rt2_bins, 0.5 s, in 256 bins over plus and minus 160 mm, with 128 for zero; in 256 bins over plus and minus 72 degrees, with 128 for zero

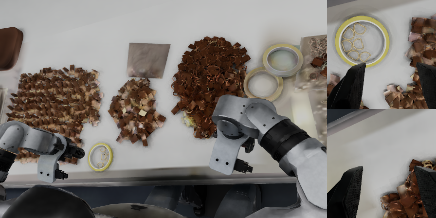R 203 -145 87, -21 5 -98, 26 97 -1, 49. L 145 316 102, -10 18 -98, 10 98 17, 50. Camera 133 -208 705, 23 38 -90, 11 -93 -36

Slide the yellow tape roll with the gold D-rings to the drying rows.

0 128 128 128 128 128 128 99 128 128 128 128 128 128 101
